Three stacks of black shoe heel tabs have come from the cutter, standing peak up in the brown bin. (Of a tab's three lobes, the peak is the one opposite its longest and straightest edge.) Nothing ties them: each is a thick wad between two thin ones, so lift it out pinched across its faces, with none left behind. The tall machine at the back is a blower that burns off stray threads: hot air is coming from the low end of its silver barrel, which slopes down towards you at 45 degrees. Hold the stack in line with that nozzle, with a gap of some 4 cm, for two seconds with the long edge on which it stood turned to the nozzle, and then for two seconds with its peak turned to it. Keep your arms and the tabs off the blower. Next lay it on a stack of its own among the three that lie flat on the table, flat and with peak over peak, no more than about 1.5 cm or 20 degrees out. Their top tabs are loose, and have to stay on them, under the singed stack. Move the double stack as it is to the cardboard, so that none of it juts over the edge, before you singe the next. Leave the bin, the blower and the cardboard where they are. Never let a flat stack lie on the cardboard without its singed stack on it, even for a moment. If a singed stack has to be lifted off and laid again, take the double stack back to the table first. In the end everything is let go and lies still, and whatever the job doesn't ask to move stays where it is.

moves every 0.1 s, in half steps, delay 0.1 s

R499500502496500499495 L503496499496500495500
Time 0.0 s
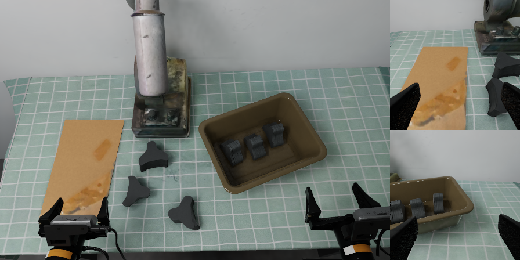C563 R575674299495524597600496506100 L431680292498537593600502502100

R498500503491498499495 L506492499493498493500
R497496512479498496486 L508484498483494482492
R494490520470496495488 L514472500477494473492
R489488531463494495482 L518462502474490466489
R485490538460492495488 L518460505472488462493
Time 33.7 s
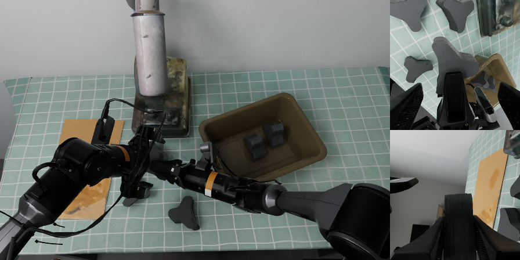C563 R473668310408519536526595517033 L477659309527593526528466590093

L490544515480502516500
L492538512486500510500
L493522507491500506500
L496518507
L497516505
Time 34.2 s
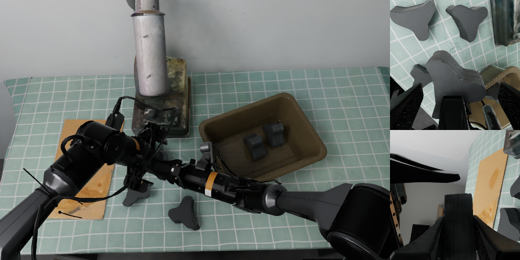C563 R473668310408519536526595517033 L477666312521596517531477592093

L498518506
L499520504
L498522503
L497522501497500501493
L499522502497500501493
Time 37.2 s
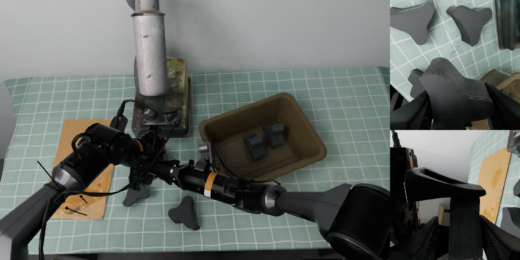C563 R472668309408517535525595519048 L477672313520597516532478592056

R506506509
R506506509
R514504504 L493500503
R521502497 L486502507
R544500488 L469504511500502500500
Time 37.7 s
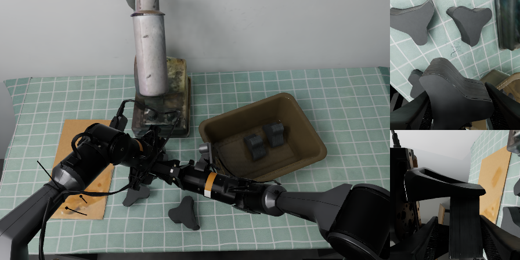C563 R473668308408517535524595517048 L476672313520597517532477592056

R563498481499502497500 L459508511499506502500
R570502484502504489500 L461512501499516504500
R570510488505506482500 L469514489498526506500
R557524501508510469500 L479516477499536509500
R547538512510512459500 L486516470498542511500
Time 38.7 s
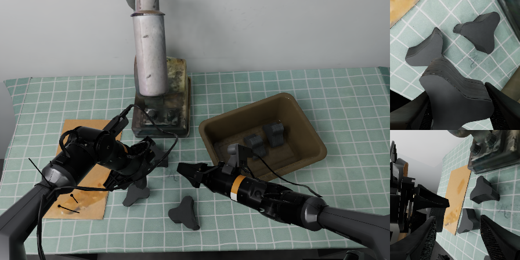C563 R493672310423544547558578523055 L466678308515598509570483569056

R558524531502510449500 L485516464497548512500
R565524533501508448500 L484516466497548512500
R571524534499506447500 L484516466497548512500
R574522537496502447500 L484516466497548512500
R575522535495498446500 L485516464497550512500
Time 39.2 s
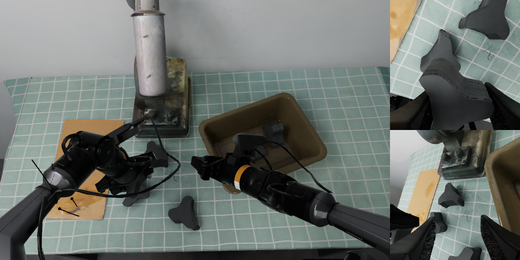C563 R505675317444565552582553522055 L462681303510599504589489544056

R577522532491492448500 L486516467497550512500
R579524533488492449500 L486514467495550511500
R583528533487488451500 L485514468496550509500
R585534534484488451500 L485514468495550511500
R561532521487492465500 L489510476497534508500
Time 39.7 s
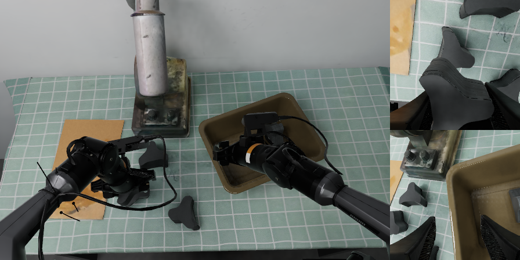C563 R520677325465581546593526525055 L459685298504600501599496511056

R560534518485492468500 L491508477497530508500
R565536521483492467500 L490506479496530507500
R562534522485490468500 L492506480497528505500
R557532516484492473500 L494504484497522505500
R552530512485492476500 L497502486498514503500
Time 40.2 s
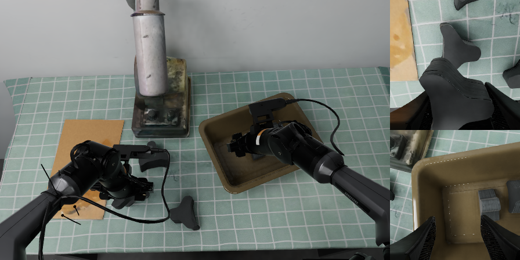C563 R531681330478589539595511530055 L457687296501600499600499493056

R548528510485494478500 L499500487498510503500
R542526509488494482500 L499500487498508503500
R536524504488496485500 L498500489498508503500
R529520503489496488500 L498500489496506502500
R526520500490498489500 L498500489
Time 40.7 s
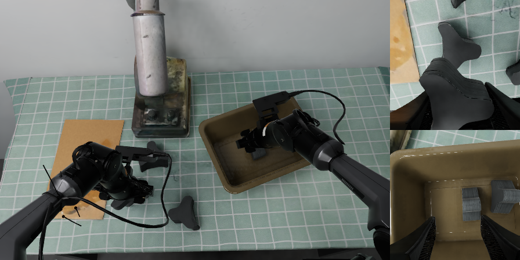C563 R537684333485593534594503533055 L457687296500600500599500488056

R526520500490498489500 L498500489
R526520500490498489500 L498500489
R526518500490498489500 L498500492
R523516498491498492500 L499500494
R517514497493500493500
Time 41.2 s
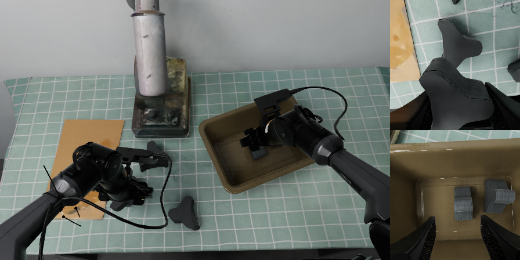C563 R540685334488594532594500535055 L456687294499600498599501487056

R513514494492500495500
R512514493492502495500
R512514493493502496500
R510512492493502496500
R508510496495502497500
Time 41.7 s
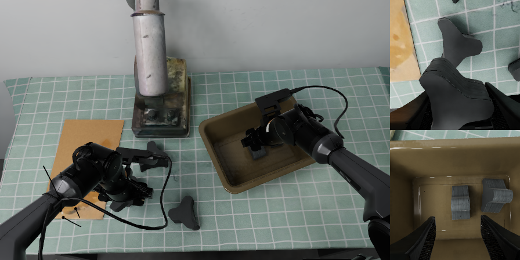C563 R541686334489594531593499535055 L456687294499600498599501487056

R506508494
R504504498
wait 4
R502510501 L502504508
R501518503 L503510517503502499500
R501542510497500501500 L507526533
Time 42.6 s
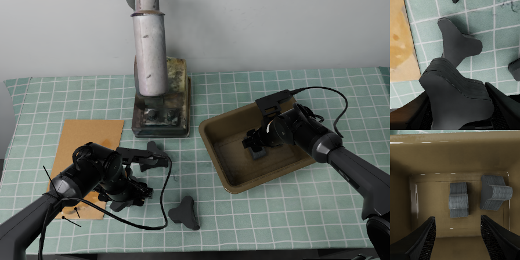C563 R542687333491595529594499535055 L456687294499600498599501487056

R500558514 L509542549
R497570519 L510550554
R492572519 L509552552504500498500
R490562519 L505546539
R491550518 L505538529
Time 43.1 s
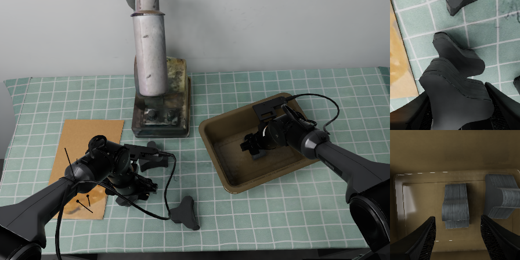C563 R542701336492596527594498534055 L457696301498600498599502484056

R491532513 L504526519
R495520508 L502520511
R495510504 L500514507
R496504502 L499510504
R497502501502500501472 L499508504500496500537
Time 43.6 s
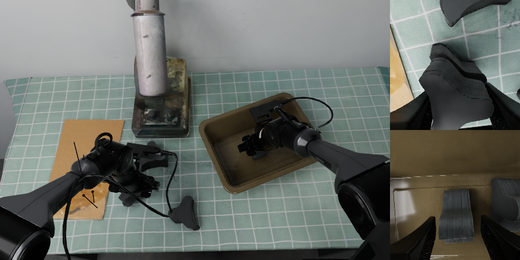C563 R542705338491596528594499534055 L458699303498600499599501483056

R497502501502500501472 L499508504500496500537
R497502501502500501485 L499508504498496499524
R497502501500498500494 L499508504
R497502501500498500495 L499504502
R497502501500498500495
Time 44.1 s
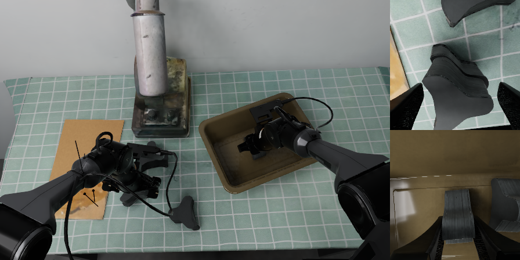C563 R542705338491596528594499534033 L458700303498600498599501484091

R497502501500500500505
L502506501
L502512501
L502524501
L498536499
L499534497
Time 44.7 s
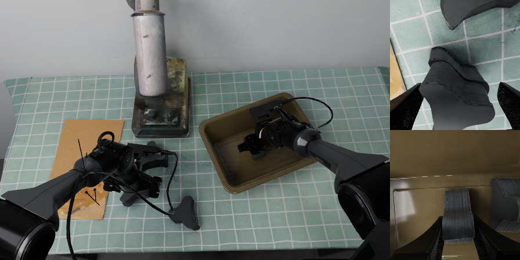C563 R542705338491596528594499534033 L458703303499600499599501485091

L499528497
L499516497
L499508497
L499502497500502500465
L499502497500502500465
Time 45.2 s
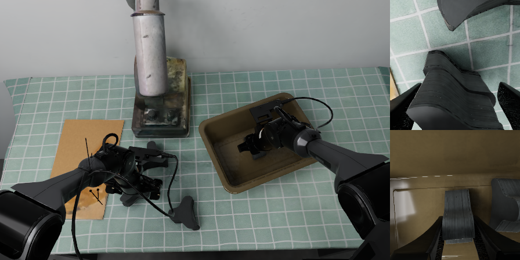C563 R542705338491596528594499534033 L458706304499600499599501485078

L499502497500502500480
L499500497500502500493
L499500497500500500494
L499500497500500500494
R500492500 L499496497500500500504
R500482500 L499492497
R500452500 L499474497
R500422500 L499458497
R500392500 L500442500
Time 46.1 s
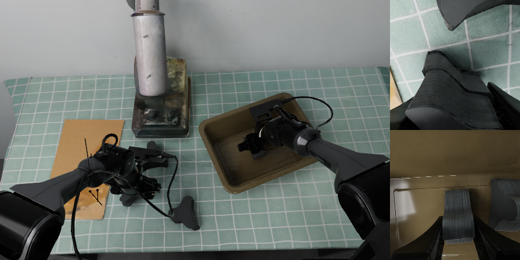C563 R542702338492596527594498534033 L458705303499600498599501485063

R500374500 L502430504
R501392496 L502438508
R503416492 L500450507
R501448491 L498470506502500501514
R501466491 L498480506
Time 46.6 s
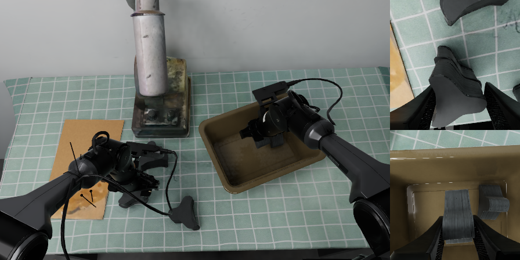C563 R541686339492596527594498534032 L458696302500600498599500484064

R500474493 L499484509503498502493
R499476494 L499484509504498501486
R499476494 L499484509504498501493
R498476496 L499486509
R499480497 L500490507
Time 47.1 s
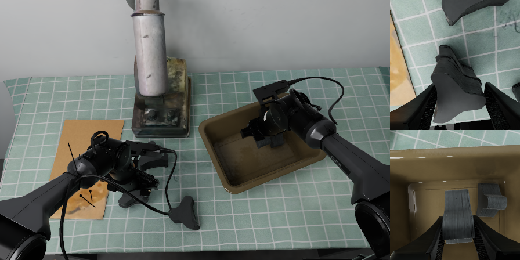C563 R542684339492596527594498534032 L458695303500600499599500485058

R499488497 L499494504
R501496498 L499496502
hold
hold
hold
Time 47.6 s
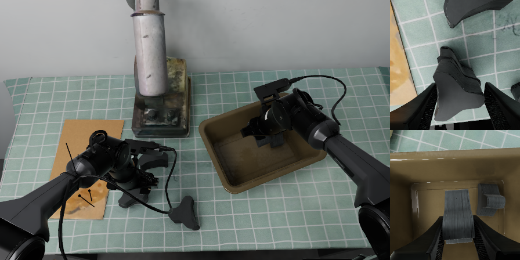C563 R541683338491596528594499535032 L458694303499600499599501485058

hold
L500500500500500500535
L500500500500500500535
L500500500500500500520
hold
hold
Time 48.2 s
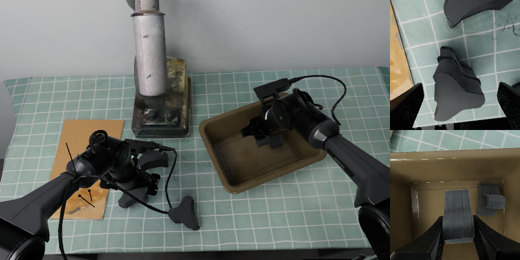C563 R541683338491596528594499535032 L458694303499600499599501485091

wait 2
L501504498500506500500
L499506497500510500500
L497516491498522499500
L495524485497534501500
L492538483497534501500
L495544485497528501500
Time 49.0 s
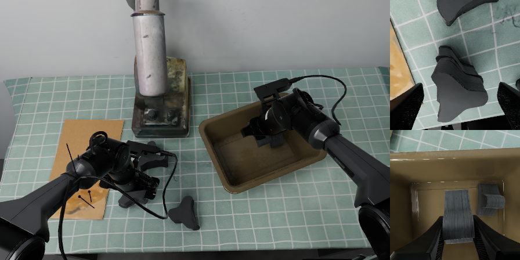C563 R541683338491596528594499535032 L457696302499600499596501472091

L498544489497520501500
L501540491497512501500
L502536494498506499500
L502532494
L500532493
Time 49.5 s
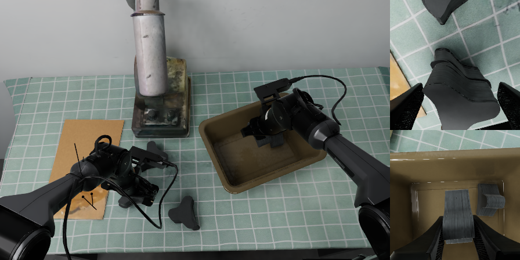C563 R541683338491596528594499535032 L456702301499600499593501464091

L501530491
L501530491
L503528492
L503522492
L501516491
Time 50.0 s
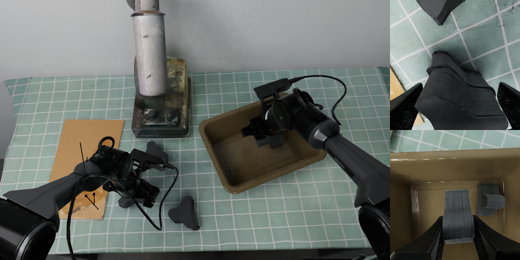C563 R541683338491596528594499535032 L456705302499600500593501464091

L501514491497502501465
L501514491497502501465
L502510494497500501480
L501508496497500501494
L501506496497500501494
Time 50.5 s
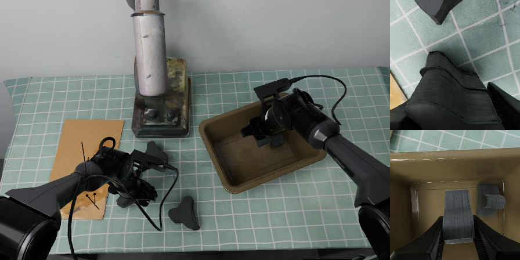C563 R541683338491596528594499535032 L456706301499600499593500464063

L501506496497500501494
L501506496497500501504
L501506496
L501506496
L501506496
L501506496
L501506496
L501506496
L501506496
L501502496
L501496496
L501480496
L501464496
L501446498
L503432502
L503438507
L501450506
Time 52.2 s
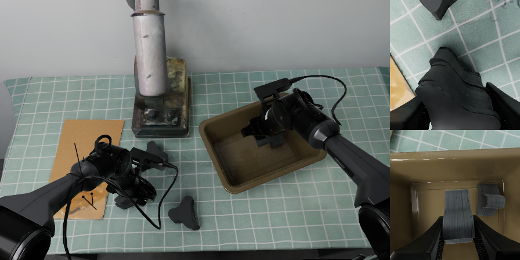C563 R541683338491596528594499535032 L457698300499600497593500463057

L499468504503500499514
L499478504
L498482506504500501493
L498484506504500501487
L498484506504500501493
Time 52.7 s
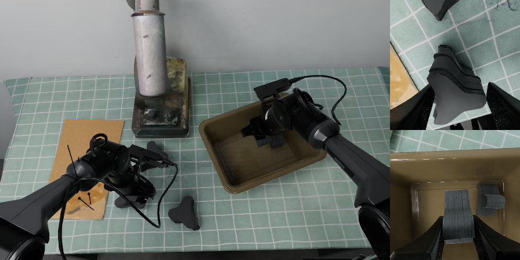C563 R541683338491596528594499535032 L457696300500600497593499463058

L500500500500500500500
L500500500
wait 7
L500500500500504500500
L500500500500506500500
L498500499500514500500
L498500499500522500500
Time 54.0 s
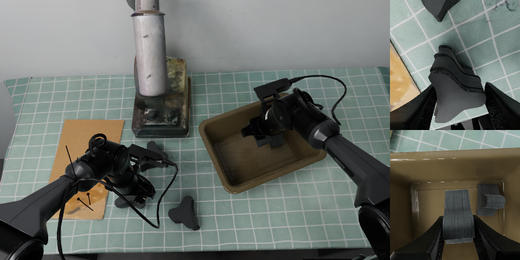C563 R541683338491596528594499535032 L456696300500600497592499461058

L498500499500528500500
L498500499500528500500
L498500499500524500500
L498500499502518501500
L498500499502510501500
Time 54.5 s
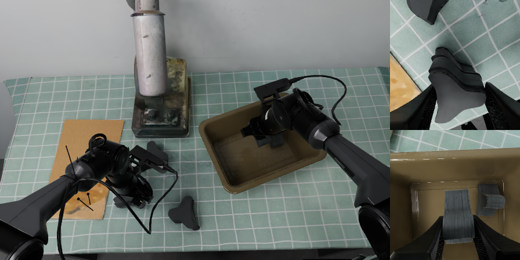C563 R541683338491596528594499535032 L456695300500600497585499447058

L498502499500506500500
L498502499500504500532
L498500499502504501532
L498500499500502500518
hold
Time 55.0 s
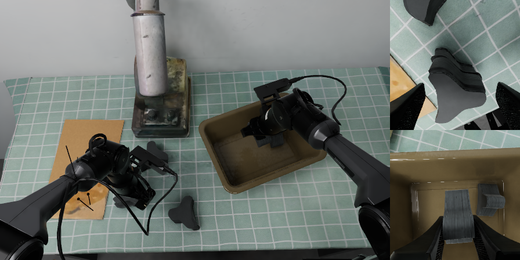C563 R541683338491596528594499535032 L456695300500600497583499445089

hold
hold
hold
L498508496504502505500
L498514496506506509500
L497526493511508512500
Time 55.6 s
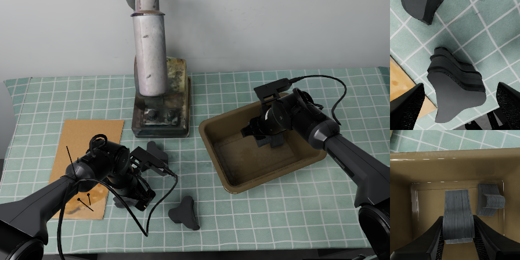C563 R541683338491596528594499535032 L455696299498600497582500443089

L496534495515510514500
L497534498513508513500
L499530502509504508500
L499526504505502503500
L501524503
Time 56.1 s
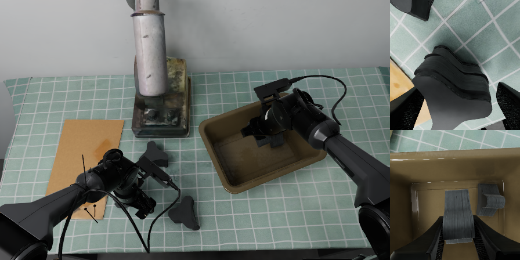C563 R541683338491596528594499535032 L454702298490599505578511438089

L500522500502500501500
L500522500
L499522502
L501520503
L502514501
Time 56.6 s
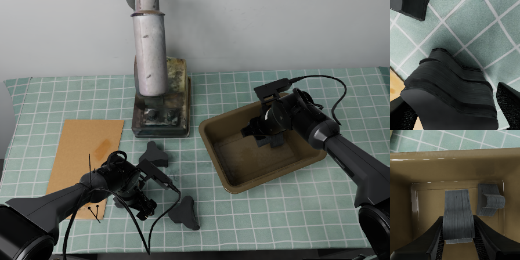C563 R541683338491596528594499535032 L454705298490599505578511438089

L500508500
L500506500502500501465
L500506500502500501465
L500506500502500501479
L500504500500498500493
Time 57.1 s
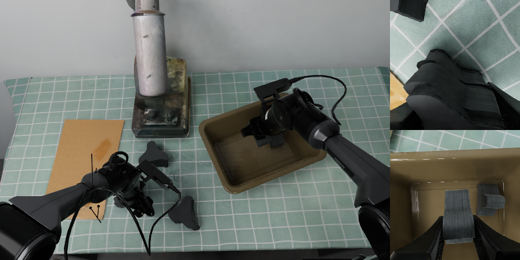C563 R541683338491596528594499535032 L454706298489599506577512438061

L500504500500498500494
L500504500500498500494
L500504500500498500504
hold
hold
hold
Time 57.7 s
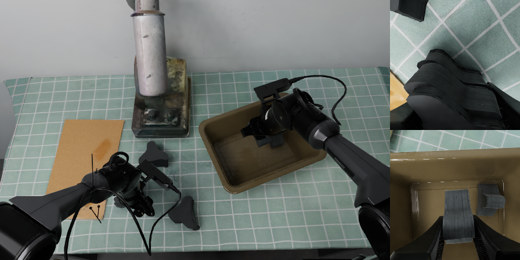C563 R541683338491596528594499535032 L454706298489599506578512439061

L500500500
L500498500
L500494500
L500490500
L500486500
L500480500
L502480501
L502478501
L502480504
L504480505
L504482508
L504482508
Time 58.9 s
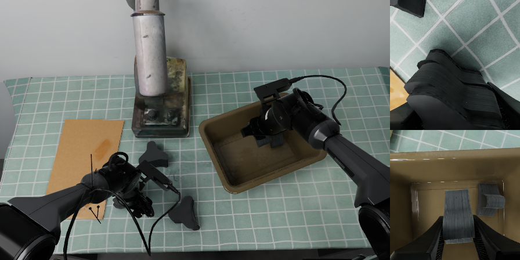C563 R541683338491596528594499535032 L454705298488599505578512439061

L504486505
L503492502
L502496501
hold
hold
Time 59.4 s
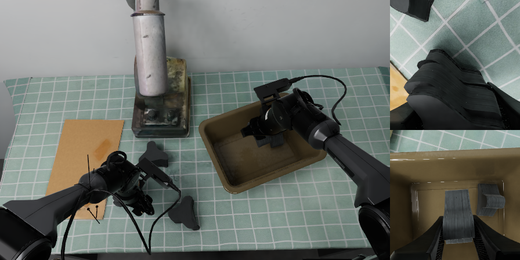C563 R541683338491596528594499535032 L454703299489599506578513439061

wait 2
R491492492504494498500 L492494504500496500500
R485484483507490497500 L482488510500492500500
R474470464513482494500 L462478521500482500500
R464460450518474490500 L445472529502472501500
R466464456517476492500 L451476523502474501500
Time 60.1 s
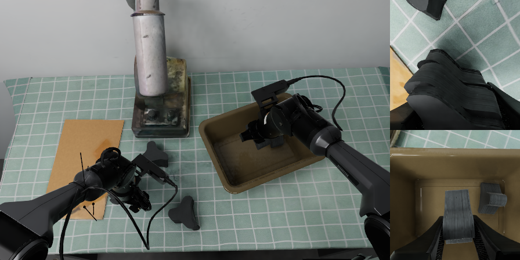C563 R539679333491594532590494542032 L450700301488599506583513445061

R467464455519476493500 L446478524500472500500
R465462448520472492500 L436476528500470500500
R467466452519476493500 L440478525500472500500
R466464449522474493500 L436484525500470500500
R465464444523472491500 L428488527500466500500
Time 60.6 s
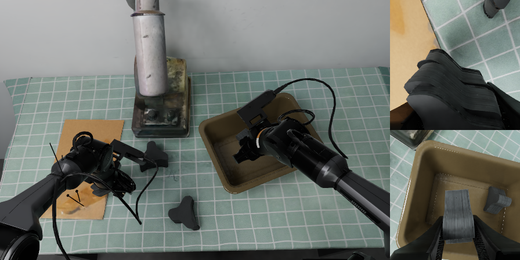C563 R532672323489590541581484557032 L439696307487599504592513463061

R470470451519474493500 L437492523500470500500
R469470449520474494500 L434500524497470501500
R469472441522472493500 L429508525494468501500
R475476447519476493500 L435510522496470499500
R476474446520476494500 L431510524496470499500
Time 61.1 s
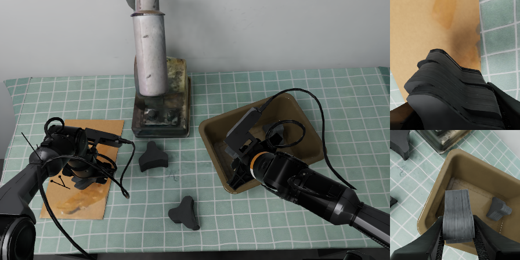C563 R525665312482584551567472569032 L425694313487599502598513484061

R475474443522474493500 L426512526496468499500
R476478449520476494500 L434512524496470499500
R478478450520476494500 L439516520497472498500
R480478451520478494500 L447520515497476498500
R482478455519480496500 L453522513497478498500
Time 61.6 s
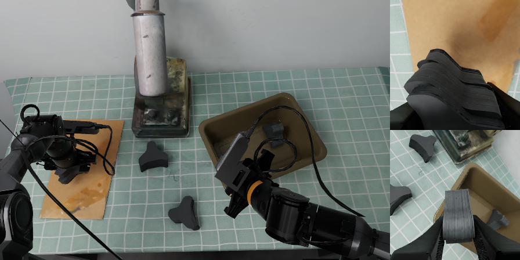C563 R520661301474577558552461576032 L413695318487599499599513503061

R488482468517486497500 L468530508498484499500
R493486478511490498500 L481536504498488499500
R495490485508492498500 L488536504498492499500
R498494489508494498500 L491532503500494500500
R502496494507498497500 L493530500
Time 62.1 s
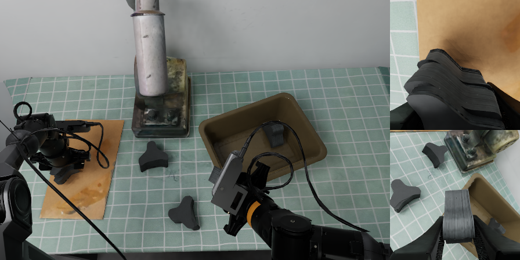C563 R518658296469573560544455577032 L409700319488599497599512508061

L494530498
R502498501 L494532494
L496530492
L496526492
L494524494
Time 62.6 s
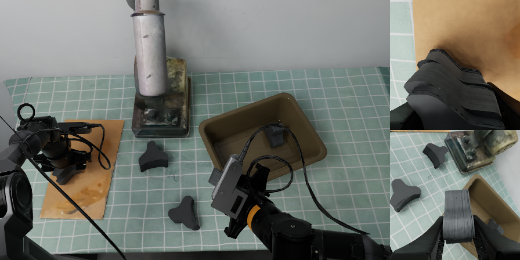C563 R518658295469573562544453577032 L409703320488599497599512509060

L494520494
L494516494
L496514492497496501532
L496514492497496501532
L496512492497496501520
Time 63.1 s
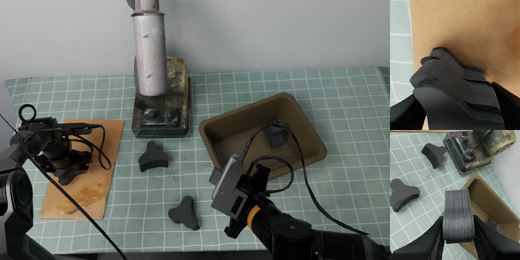C563 R518658295470572562544453576032 L409704320488599497599512510089

L496508495
L498504496
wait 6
L498494499
L499486497
L499466497
L500448500
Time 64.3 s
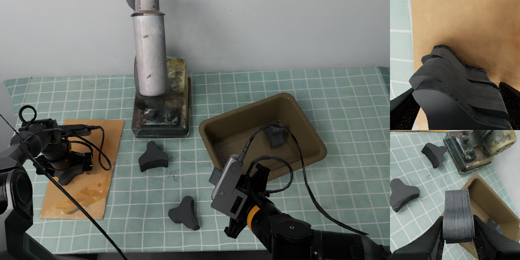C563 R518658295470572562544453576032 L409705319488599496599512512091

L499426502
L499414504
L511410502504498498500
L524412499505496496500
L551426495508490491495
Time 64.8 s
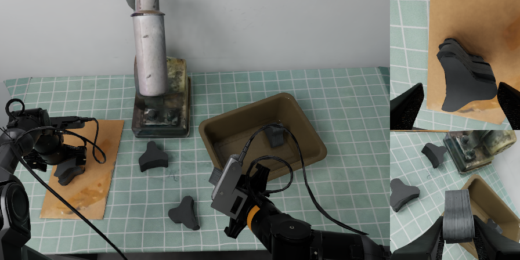C563 R518658295470572562544453576032 L409691318488599496598513513091

L572438492510484488495
L579450492510484488500
L584458488512482486495
L588462483510480485495
L591462481510480485500
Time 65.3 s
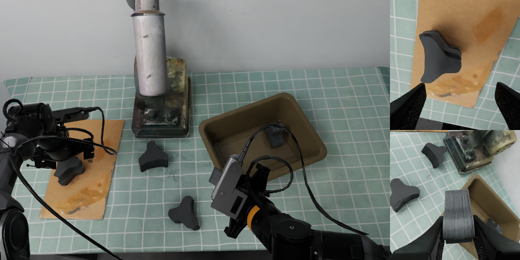C563 R518658295470572562544453576032 L422681317494600503597505525083

L569472486508486488500
L568472485506486487494
L574468482507484486494
L588462479508480484500
L567470482506486487500
